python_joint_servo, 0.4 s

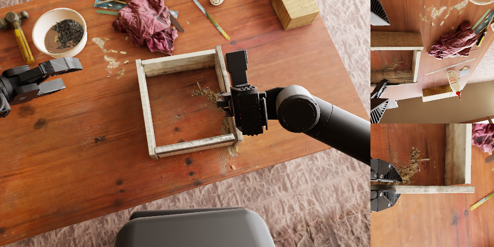R joints -52 -49 67 -115 -117 34 -70, 454 -115 72, 47 9 -88, 19 -98 0, 14. L joints -89 91 -91 -111 149 41 14, 445 259 248, 50 -64 -58, 7 -64 76, 108. Camera 150 -1 868, 27 2 -96, 0 -100 -2
right.servo_j([-0.902, -0.848, 1.169, -2.012, -2.044, 0.595, -1.219])
right.gripper.move(0.014)
left.servo_j([-1.551, 1.597, -1.596, -1.944, 2.608, 0.715, 0.239])
left.gripper.move(0.108)

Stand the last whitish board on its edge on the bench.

right.servo_j([-0.900, -0.845, 1.172, -2.005, -2.037, 0.595, -1.213])
right.gripper.move(0.000)
